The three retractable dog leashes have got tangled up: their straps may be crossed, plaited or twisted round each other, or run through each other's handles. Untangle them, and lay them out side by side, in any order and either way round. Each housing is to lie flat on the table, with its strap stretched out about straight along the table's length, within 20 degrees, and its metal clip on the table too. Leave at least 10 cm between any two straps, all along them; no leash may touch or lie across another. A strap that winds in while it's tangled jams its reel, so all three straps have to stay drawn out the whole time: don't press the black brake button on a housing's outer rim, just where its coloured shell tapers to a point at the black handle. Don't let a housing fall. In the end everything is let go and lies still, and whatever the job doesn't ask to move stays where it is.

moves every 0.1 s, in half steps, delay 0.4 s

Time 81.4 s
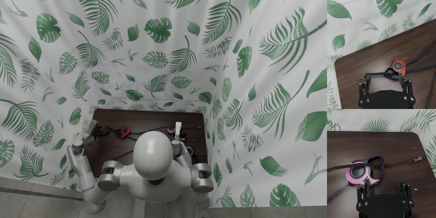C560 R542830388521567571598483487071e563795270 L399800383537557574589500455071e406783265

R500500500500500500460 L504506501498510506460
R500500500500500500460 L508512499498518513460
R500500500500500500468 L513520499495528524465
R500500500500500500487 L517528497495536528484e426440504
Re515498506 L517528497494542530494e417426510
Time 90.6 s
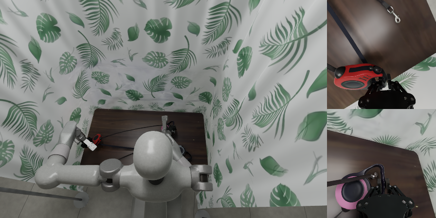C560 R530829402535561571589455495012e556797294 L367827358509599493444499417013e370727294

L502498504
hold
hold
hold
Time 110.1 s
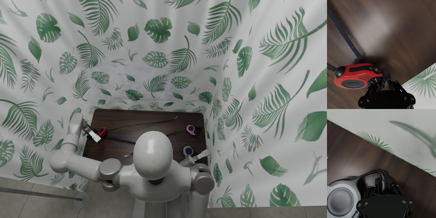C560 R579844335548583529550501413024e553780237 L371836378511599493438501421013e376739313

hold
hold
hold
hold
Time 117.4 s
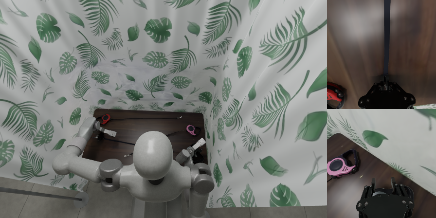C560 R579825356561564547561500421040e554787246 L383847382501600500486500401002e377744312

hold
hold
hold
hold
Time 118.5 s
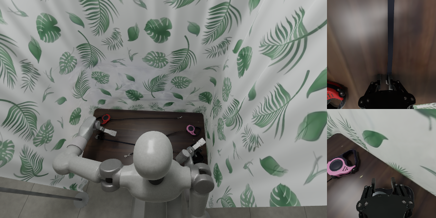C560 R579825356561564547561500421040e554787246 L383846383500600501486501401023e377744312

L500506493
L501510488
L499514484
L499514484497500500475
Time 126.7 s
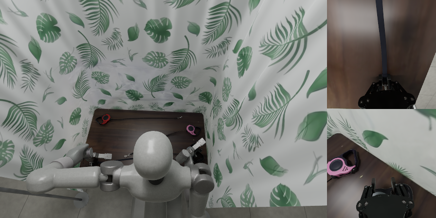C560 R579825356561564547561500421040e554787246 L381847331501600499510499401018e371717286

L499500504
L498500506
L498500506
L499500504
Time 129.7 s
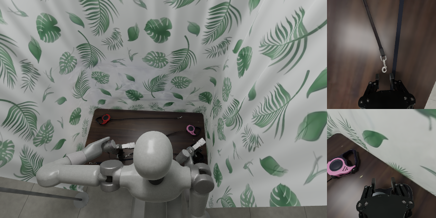C560 R579825356561564547561500421040e554787246 L437839345523597506528499404027e371733296

hold
hold
L500498503
L500498503
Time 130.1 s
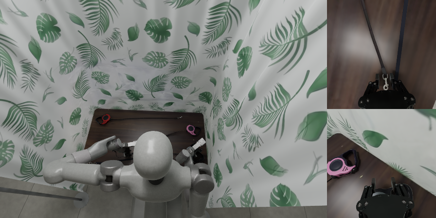C560 R579825356561564547561500421040e554787246 L445839348527596508529499404027e372739299

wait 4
L504510505500494503500
L509522509498488506500
L511530505497490505500
L508532506499494502500
L502532501
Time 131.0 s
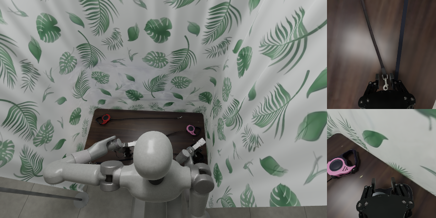C560 R579825356561564547561500421040e554787246 L445839348526596508530500404027e373740299

L500530497
L498518496499500502472
L500506497499500502472
L499504494500500500484
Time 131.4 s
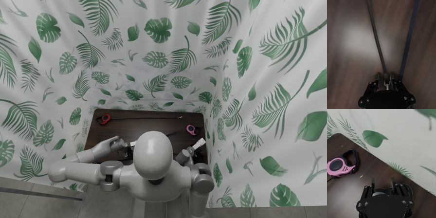C560 R579825356561564547561500421040e554787246 L447845350523597509535500406027e374746302

L498502499500500500492
L497502498500498500493
L498502499500498500493
hold
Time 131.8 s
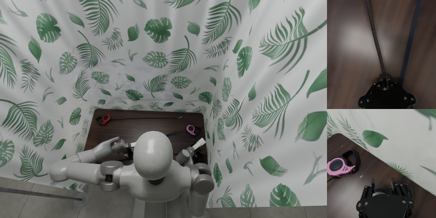C560 R579825356561564547561500421040e554787246 L447847350523597509535500406008e375747302

hold
hold
hold
L494478515499502502493
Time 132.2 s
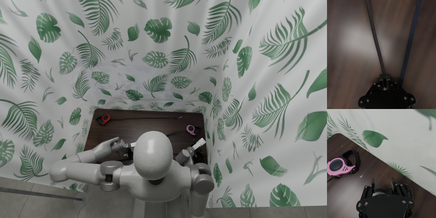C560 R579825356561564547561500421040e554787246 L447847349523597509536500407008e375747302

L488454531
L481456565506508509493
L477474584507516517493
L479490591506518519493
L478496593505520521493
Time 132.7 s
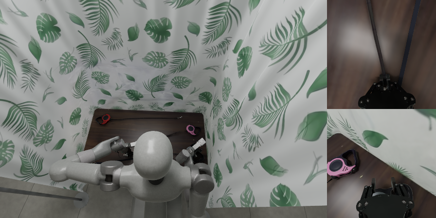C560 R579825356561564547561500421040e554787246 L446845350522597507535499406008e375747303

L479502588505520521493
L480502586506518519493
L485508566503512512493
L488512551501508508493
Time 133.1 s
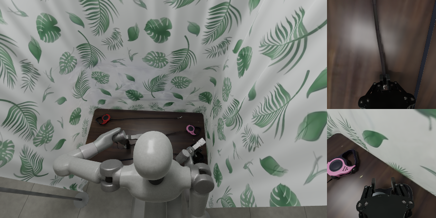C560 R579825356561564547561500421040e554787246 L440841366511599508523505403008e378747312

L492522536499504504493
L494524530
L497516515500500500521e507516500
L499506504500500500521e502512497
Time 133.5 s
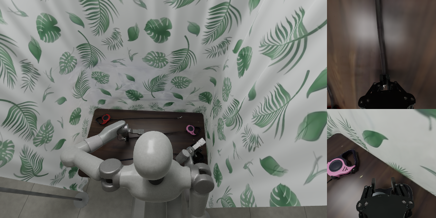C560 R579825356561564547561500421040e554787246 L436843381500599510511510401008e383749323

L506500499501500498516
L504498501
hold
hold
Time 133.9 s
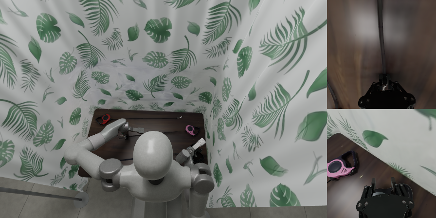C560 R579825356561564547561500421040e554787246 L434846385498599510510510401024e386751325

hold
hold
hold
hold
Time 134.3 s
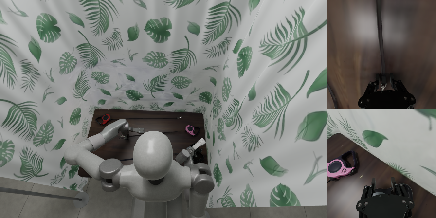C560 R579825356561564547561500421040e554787246 L435846385499599510510510401027e386751325

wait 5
L500474500
L500446500
L508426496502510487500
L517422487506518475500
L511434481505520472500
L514448480505520472500
L509466484504514481500
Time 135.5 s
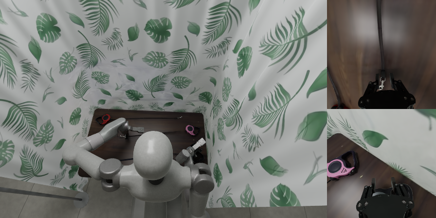C560 R579825356561564547561500421040e554787246 L436839384501599510509510401027e384748323

L505478489502510487500
L503490495502504494500
hold
hold
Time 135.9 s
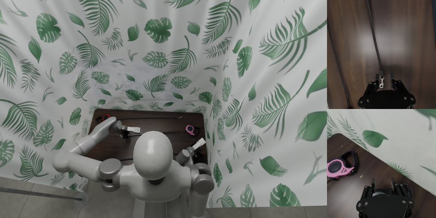C560 R579825356561564547561500421040e554787246 L439827381522597512497513401027e377742314

hold
hold
hold
hold
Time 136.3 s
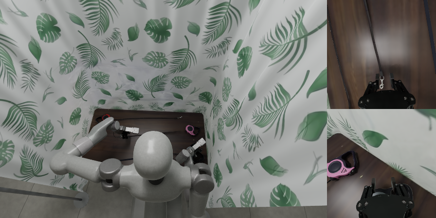C560 R579825356561564547561500421040e554787246 L440825380527596512495514401027e376740312

hold
hold
hold
hold
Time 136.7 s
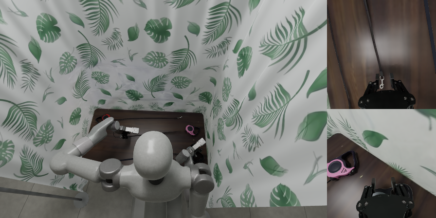C560 R579825356561564547561500421040e554787246 L440825380527596512495514401027e376740312

hold
hold
hold
hold
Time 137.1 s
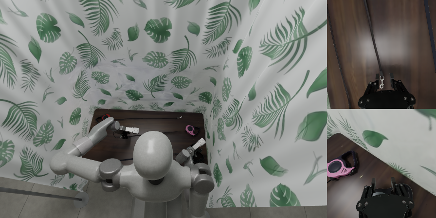C560 R579825356561564547561500421040e554787246 L440825380527596512495514401027e376740312

done
